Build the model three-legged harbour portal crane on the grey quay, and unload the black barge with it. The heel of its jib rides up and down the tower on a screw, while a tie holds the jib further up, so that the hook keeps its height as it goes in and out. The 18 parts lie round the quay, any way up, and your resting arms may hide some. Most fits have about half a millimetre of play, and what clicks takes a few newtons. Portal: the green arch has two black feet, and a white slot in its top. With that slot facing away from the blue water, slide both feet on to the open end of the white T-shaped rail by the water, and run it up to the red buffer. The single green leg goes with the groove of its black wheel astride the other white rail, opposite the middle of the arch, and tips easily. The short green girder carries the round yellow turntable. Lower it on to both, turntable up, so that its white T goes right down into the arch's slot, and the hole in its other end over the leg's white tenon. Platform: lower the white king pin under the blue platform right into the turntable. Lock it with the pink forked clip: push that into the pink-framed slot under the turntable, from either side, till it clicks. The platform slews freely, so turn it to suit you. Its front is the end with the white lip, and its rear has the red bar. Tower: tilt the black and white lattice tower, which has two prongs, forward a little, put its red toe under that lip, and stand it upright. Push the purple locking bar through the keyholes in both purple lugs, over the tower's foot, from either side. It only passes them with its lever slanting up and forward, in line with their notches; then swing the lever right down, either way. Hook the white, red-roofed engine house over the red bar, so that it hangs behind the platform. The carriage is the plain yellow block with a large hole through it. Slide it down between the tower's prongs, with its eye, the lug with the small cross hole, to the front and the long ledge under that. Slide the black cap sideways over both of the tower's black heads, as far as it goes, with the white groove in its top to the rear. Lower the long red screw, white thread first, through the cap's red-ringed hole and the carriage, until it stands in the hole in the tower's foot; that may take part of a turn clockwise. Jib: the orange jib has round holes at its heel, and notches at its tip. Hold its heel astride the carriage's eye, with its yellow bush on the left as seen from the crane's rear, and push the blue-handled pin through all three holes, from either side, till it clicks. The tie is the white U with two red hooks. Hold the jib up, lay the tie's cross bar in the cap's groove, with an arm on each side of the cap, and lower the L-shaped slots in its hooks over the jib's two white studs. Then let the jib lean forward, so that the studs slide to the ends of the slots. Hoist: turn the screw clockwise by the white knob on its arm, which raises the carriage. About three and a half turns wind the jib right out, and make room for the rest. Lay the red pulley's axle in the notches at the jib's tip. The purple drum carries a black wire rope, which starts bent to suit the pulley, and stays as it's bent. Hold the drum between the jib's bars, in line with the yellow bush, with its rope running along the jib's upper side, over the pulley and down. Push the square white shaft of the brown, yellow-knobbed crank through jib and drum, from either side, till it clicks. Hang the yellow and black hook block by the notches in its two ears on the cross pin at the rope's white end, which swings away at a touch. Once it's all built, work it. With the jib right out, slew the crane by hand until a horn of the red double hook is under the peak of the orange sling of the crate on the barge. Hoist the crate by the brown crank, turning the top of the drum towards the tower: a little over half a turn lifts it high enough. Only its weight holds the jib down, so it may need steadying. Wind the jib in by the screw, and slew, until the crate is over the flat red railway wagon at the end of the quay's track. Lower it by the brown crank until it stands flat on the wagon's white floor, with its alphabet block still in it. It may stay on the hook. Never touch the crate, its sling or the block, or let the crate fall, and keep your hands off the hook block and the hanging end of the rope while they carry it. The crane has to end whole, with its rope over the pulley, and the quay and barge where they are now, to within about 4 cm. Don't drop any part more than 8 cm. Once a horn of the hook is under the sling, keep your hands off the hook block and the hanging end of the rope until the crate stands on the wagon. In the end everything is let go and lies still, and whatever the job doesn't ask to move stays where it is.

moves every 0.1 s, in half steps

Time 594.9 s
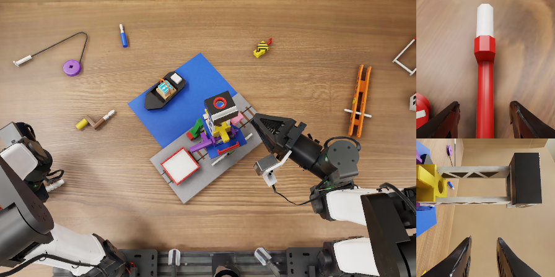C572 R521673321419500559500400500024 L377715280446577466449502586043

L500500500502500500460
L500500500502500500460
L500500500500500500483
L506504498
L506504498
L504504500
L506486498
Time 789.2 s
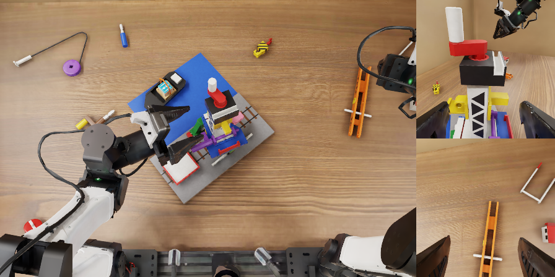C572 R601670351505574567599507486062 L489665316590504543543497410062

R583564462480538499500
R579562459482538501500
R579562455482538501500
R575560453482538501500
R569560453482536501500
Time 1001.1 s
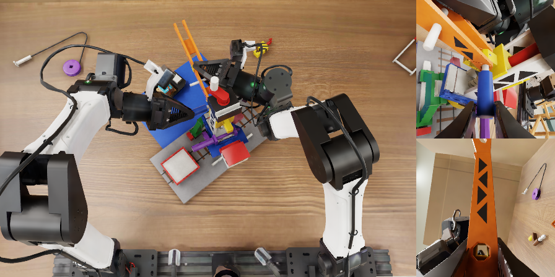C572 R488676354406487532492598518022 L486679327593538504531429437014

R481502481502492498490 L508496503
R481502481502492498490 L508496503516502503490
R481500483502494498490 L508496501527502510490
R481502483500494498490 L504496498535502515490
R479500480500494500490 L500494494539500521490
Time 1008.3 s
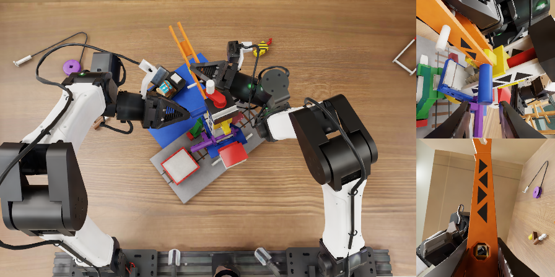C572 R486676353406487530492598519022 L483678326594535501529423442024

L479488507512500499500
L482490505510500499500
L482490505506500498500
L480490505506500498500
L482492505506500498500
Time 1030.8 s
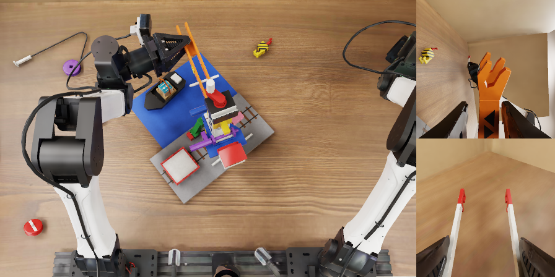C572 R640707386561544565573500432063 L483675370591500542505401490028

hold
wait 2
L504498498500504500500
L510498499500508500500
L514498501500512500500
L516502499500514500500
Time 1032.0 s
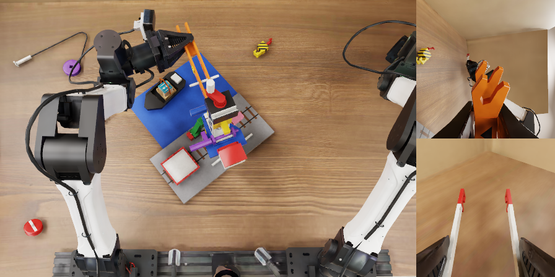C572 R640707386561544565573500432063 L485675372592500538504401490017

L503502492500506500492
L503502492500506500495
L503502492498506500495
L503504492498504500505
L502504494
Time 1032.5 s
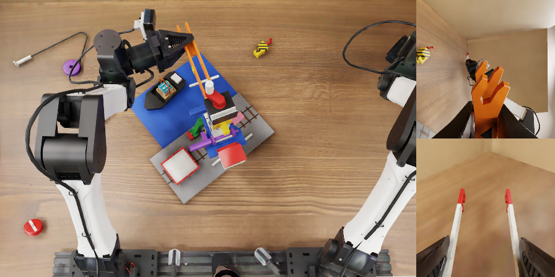C572 R640707386561544565573500432063 L485674372593500537504401490016

L500504494
L502504494
L500504494
L500504494
L500504494
L500504494
L500504496
L500504496
L500504496
L500504496
L500504496
L502496494504502502500
L500488494510502505500
L503470492521500510500
L503450488533500512500
L507428482549500517500
L510414477557500520500
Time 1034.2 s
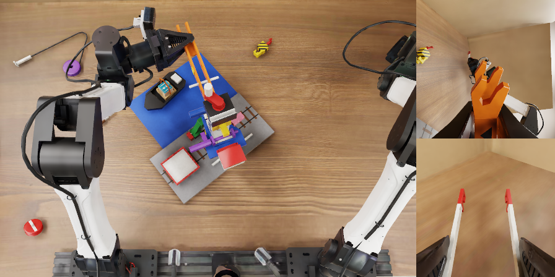C572 R640707386561544565573500432063 L486672370593502536508402484016

L512408473565498523500
L512406471567496523500
L514412467567496523500
L517416463565496523500
L519424459565496523500
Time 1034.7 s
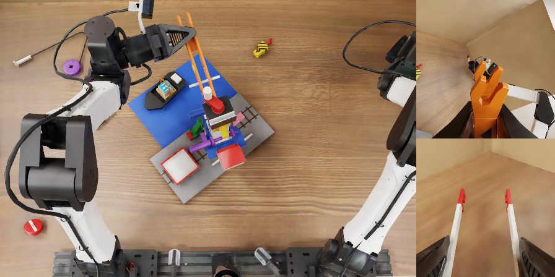C572 R640707386561544565573500432063 L487658365593502535520414454016

L521428455563496520500
L521436455559494520500
L521446455553494520500
L518460465543494517500
L516470471535494513500
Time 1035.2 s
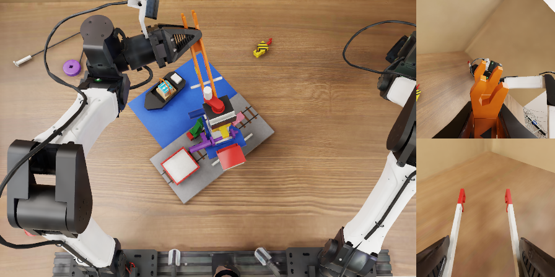C572 R640707386561544565573500432063 L491647358594501535527434430016

L509482483524494508500
L507490492516492505500
L504496496510492505500
L504496498508492503500
L504496498508492503500
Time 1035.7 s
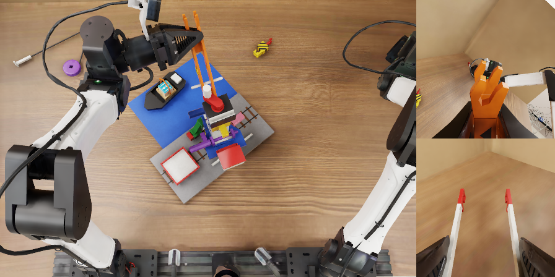C572 R640707386561544565573500432063 L491646356594501534528438426016

L504498498508492503500
L504498500506492502500
L504500502504494502500
L502502504
L500502504
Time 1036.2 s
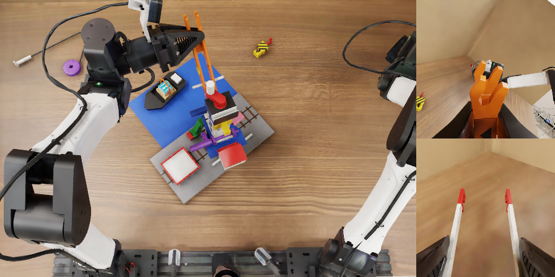C572 R640707386561544565573500432063 L492645356593501537530442425016

L500504502
L500502502
hold
R459474513509502513490
R418450524518502525490
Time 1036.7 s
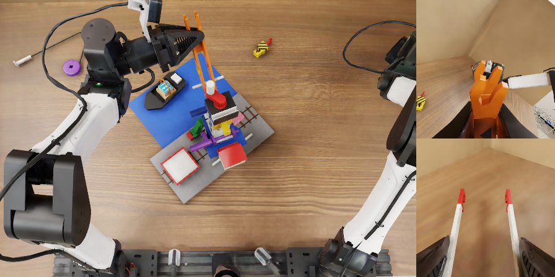C572 R639709385560548564572502431063 L492645356593501538531441425016

R388418528528504534490
R369376535538504537490
R410380524536506527490
R417390510532504524490
R408414500522502524490
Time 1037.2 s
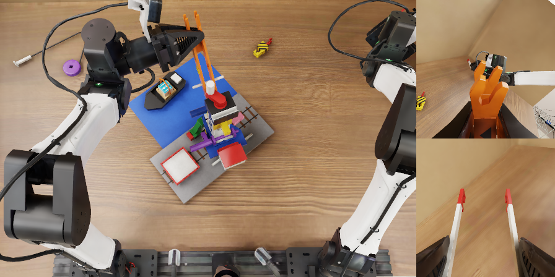C572 R619696391551549571570525433063 L492645356593501538531441426016

R400424495517498521490
R394420503517492513490
R402420499517492509490
R436442492512496505490
R437448488508494503490
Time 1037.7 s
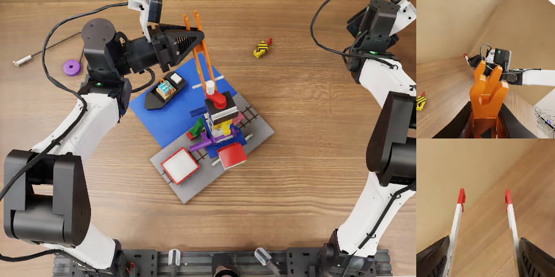C572 R602686394542547577571536439063 L492645356593501538531441426016

R431448485506490498490
R415438486506486496490
R433442487506490496490
R433440483506490496490
R431444477506488496490
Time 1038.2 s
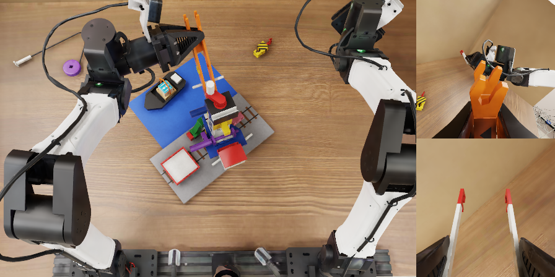C572 R589680394536545582575538446063 L492645356593501538531441426016

R420440474506486494490
R433446479506488494490
R434446475506488494490
R432448471504486494490
R420444466505484492490
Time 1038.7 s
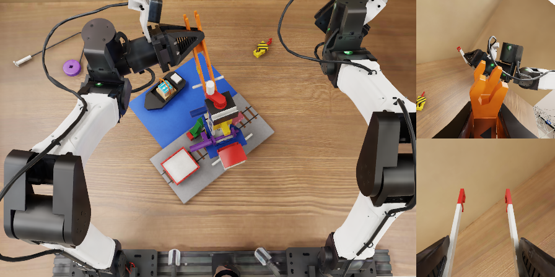C572 R576674392528543586580538455063 L492645356593501538531441425016

R436448471506488494490
R436448467506488494490
R434452463504486494490
R423448458505484492490
R438452466506488494490
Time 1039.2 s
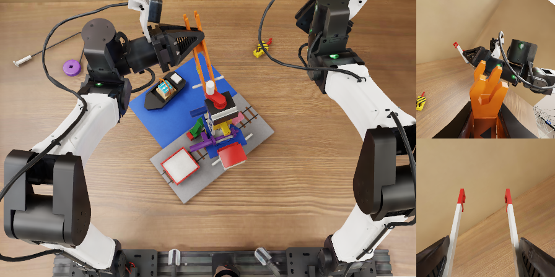C572 R562666389519540590585539465063 L492645356593501538531441425016

R441452462506488494490
R439456456506486494490
R427452451507484492490
R443456458506488494490
R445456456506488494490
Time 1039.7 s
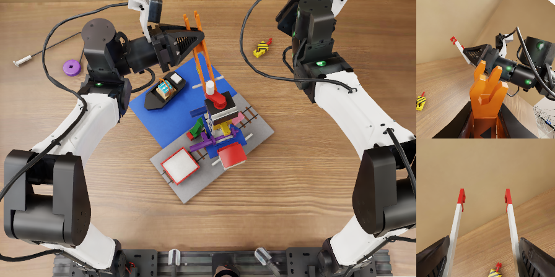C572 R549660385510536593589539475063 L492645356593501538531441425016

R443460450504486494490
R432456443507484492490
R447460452506488494490
R450460448506488494490
R450462444506486494490
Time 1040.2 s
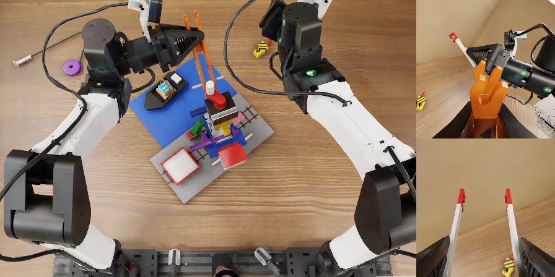C572 R538654379501534594591538485063 L492645356593501538531441426016

R436458435506484494490
R454464447506488494490
R456464445506488494490
R454468439506486494490
R443464430506482494490
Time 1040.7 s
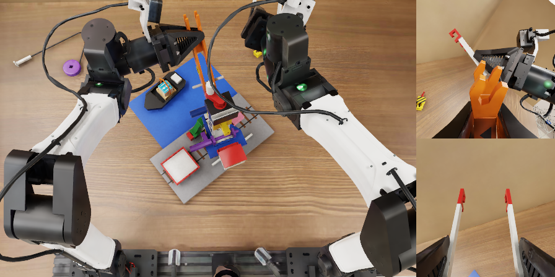C572 R526648370491531595593538497063 L492645356593501538531441426016

R458468443506486496490
R462468441506488496490
R458472435506486496490
R447468422506482494490
R464472437506486496490
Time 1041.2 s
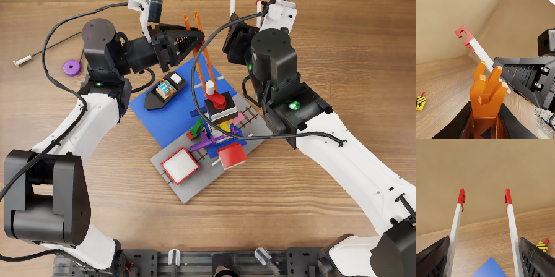C572 R515642360480527594592537509063 L492645356593501538531441426016

R468470438508486497490
R467476431506486496490
R456472419508480497490
R471476434506486496490
R475476434508486497490
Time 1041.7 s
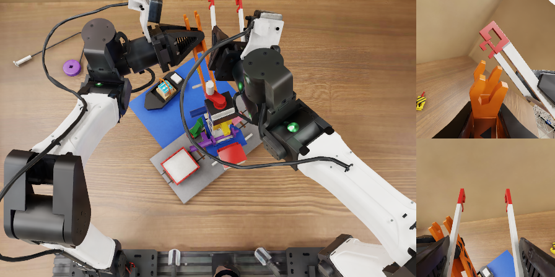C572 R507636350470523592591537520063 L492645356593501538531441426016

R471480428506484496490
R464478413508480497490
R479480432506486496490
R483486431506486494490
R481494423507482492490
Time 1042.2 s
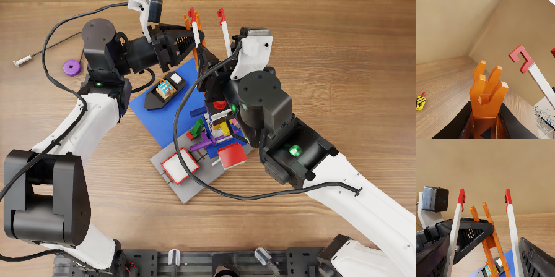C572 R500632338459520589588536533063 L492645356593501538531441426016

R474496408507478490490
R487496431507484492490
R503528458501490482490
R516562475496494474490
R518576479494494470490
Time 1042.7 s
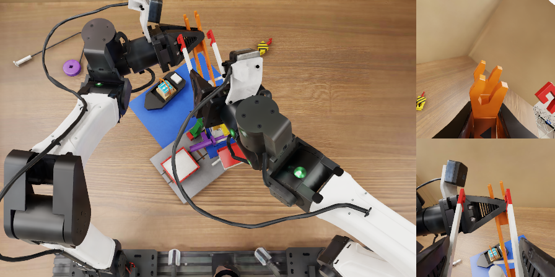C572 R498636329453525585587528540063 L492645356593501538531441425016

R517564483494496474490
R517546485498496478490
R519538489497496482490
R519536491497496484490
R519532491499498488490
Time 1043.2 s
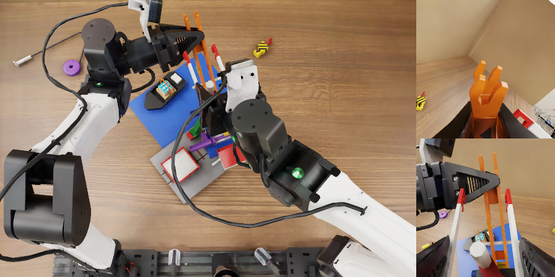C572 R500644328456534583590518540063 L492645356593501538531441425016

R517528491499498488490
R515528491499498490490
R517524493499498490490
R517528493497498490490
R515526493497498490490
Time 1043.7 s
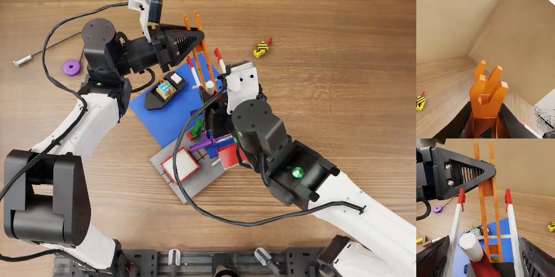C572 R501647329457537583590514540063 L492645356593501538531441425016

R511520491498498494490
R511518491
R511516491
R509514493
R509510493
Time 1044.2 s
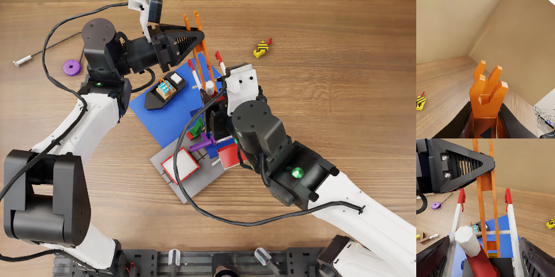C572 R501650328458539582590513541063 L492645356593501538531441425016

R508506495
R506498496
R502494496
R500496498
hold
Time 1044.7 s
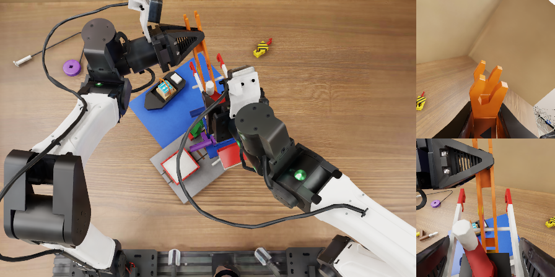C572 R502650327457539582590513541063 L492645356593501538531441425016

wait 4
R498506498
R496510498
R498510498
R498512498
R496516498
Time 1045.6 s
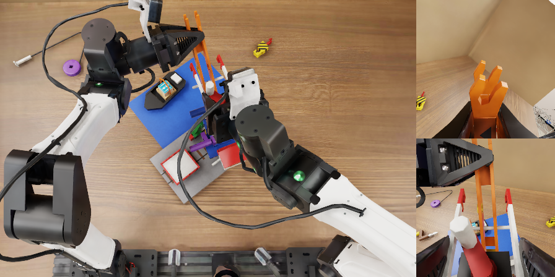C572 R502651327457538582590513541063 L492645356593501538531441425016

R496514498
R498508500
R498504500
R498504500
R498504500
R498504500
R498504500
R498504500
R498504500
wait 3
